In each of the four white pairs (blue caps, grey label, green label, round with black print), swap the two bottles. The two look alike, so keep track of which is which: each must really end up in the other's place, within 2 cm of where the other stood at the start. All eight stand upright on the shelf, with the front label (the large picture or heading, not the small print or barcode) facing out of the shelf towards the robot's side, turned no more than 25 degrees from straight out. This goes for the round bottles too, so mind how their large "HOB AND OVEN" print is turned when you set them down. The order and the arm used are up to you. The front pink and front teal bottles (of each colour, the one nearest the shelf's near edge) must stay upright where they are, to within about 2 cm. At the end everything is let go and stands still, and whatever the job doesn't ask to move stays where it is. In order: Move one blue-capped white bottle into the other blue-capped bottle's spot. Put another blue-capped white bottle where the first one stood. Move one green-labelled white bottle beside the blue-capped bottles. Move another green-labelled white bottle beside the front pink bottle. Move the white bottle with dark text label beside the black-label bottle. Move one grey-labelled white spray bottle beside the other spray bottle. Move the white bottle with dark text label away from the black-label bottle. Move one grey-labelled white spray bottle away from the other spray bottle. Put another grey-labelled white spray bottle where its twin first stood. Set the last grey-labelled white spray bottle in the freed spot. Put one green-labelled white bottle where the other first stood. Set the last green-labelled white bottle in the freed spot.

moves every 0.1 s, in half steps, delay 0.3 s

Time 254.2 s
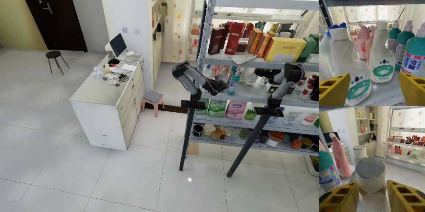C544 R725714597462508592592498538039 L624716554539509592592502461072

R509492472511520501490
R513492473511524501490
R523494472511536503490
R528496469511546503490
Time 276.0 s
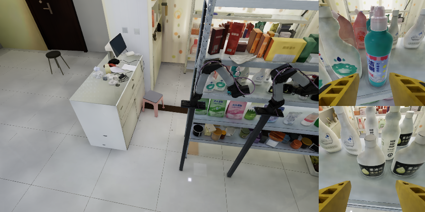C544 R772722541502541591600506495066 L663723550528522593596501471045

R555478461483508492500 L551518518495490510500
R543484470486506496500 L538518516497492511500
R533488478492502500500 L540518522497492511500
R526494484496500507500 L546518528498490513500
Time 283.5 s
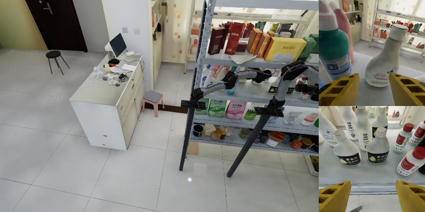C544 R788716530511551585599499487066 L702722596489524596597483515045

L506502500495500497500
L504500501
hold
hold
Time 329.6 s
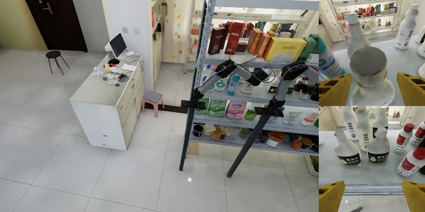C544 R788716530511551585599500488085 L708721573535533588592503462068

L500494500
L500494500
L498496501
L498496501
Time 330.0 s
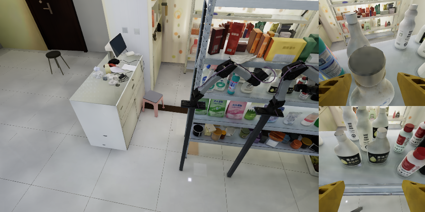C544 R788716530511551585599500488085 L708720573536533587592502462069

L498496501
L498496501
L487508477496502501500
L473522452492506500500
L465526437488508501500
L462508422487512498500
L462488420483512492500
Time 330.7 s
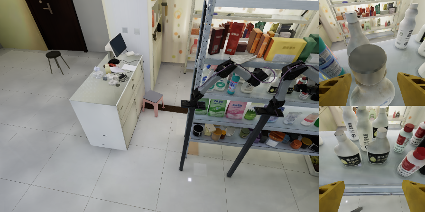C544 R788716530511551585599500488085 L706725573534535587592505462069

L460480428485512492500
L453482433481512493500
L445490433480512497500
L442494438481512499500
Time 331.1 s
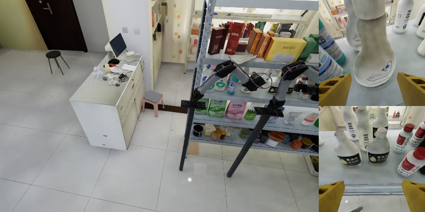C544 R788716530511551585599500488085 L700730560539541582589505455069

L436492440480514502500
L429492444478516502500
L436490454480514502500
R475508514498494494500 L434488461480514504500
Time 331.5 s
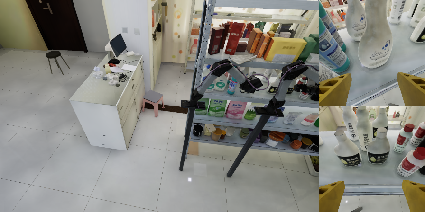C544 R788716530511551585599500488085 L692732551544549576586503448069

R447516526499486488500 L433490466481516506500
R425520537499480482500 L423496466479518508500
R446508530498482480500 L441494471483514507500
R450506527498484480500 L439492478483516507500
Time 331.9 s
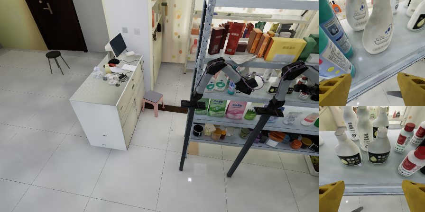C544 R785719531509551586599501489085 L681732545548556567581501442069

R448510528499486484500 L430496483483518511500
R431516533500484487500 L409502487482520516500
R445508527499486490500 L428496488485516513500
R449508526500486492500 L427496493484516511500
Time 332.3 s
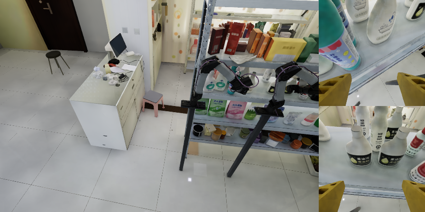C544 R774721536505551586600494498085 L671732542550563559577498436069

R445510527498486492500 L421502492483518513500
R430516531498482492500 L402508494482520516500
R449510524498488494500 L425502493485516513500
R452508521498488494500 L426502491485518513500
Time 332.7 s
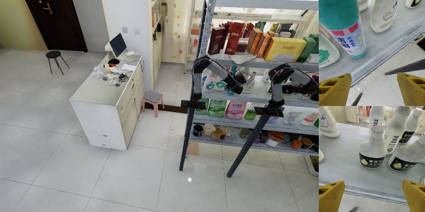C544 R764724540499551586599489507085 L659732541552570549571496430069

R448510522496486493500 L421508488484520515500
R431514529496480493500 L403512489482520516500
R453510518496488493500 L426506489485516513500
R463506515496490493500 L425506485483518513500
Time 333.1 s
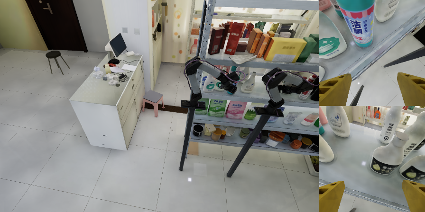C544 R753725545492550586597486518085 L648732541552575540566494425069

R465506515496490493500 L418510485481518514500
R451508519497484488500 L406510486481518512500
R445504518499482488500 L401504483480518510500
R449500519500484487500 L399504478478520511500
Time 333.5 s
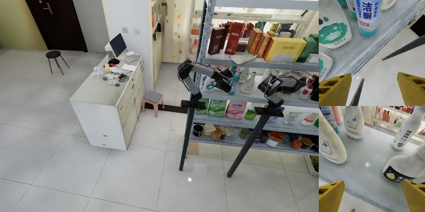C544 R743726548483550585594483529085 L637731541552580531562490422069

R469498515501492489500 L420510476481520512500
R469492515503494489500 L421498473484518509500
R466486518505494488500 L423484471487518506500
R475486516507496488500 L438480475488514503500
